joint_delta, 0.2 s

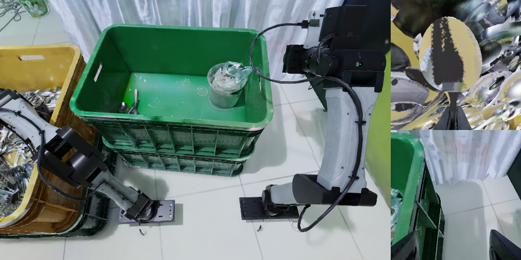R joints -4 81 117 -75 0 0, 330 -254 522, 78 -6 -62, -8 -100 0, 59. L joints 54 107 104 -72 16 -71, 280 528 290, 37 4 -93, 78 52 34, 4. Camera -120 33 941, 48 0 -87, -3 -100 -2

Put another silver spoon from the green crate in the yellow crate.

R500500500500500500501 L500502503515501500496
